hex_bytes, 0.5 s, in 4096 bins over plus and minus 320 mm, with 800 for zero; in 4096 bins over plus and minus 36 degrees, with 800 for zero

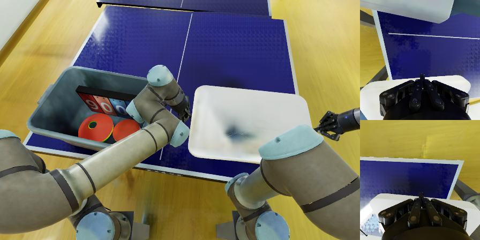R 581 760 381, -34 92 17, -14 13 -98, 1. L 34 762 459, 35 93 8, 13 -13 98, 0. Camera 979, -1 87 50, 100 1 0

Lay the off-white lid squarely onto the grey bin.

7507F17C3800800800FFD85D81E76280D7FF804FFF
